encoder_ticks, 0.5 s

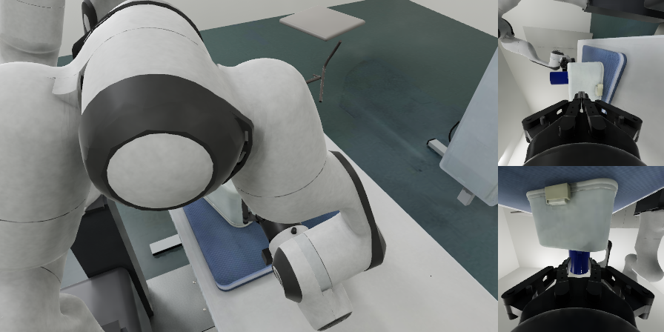R joints -10 27 2 -138 82 85 -30, 417 -51 161, 0 100 6, -100 0 -1, 38. L joints 4 23 42 -149 -69 83 -142, 327 290 121, 34 -92 -21, -7 19 -98, 1. Camera 190 -562 740, 27 68 -68, 93 -38 0
1930,2354,2075,483,2982,3020,1705,38,2092,2309,2524,357,1268,2991,433,1

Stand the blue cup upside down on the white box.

1894,2339,2044,487,2932,2993,1730,43,2092,2309,2524,357,1268,2991,433,0
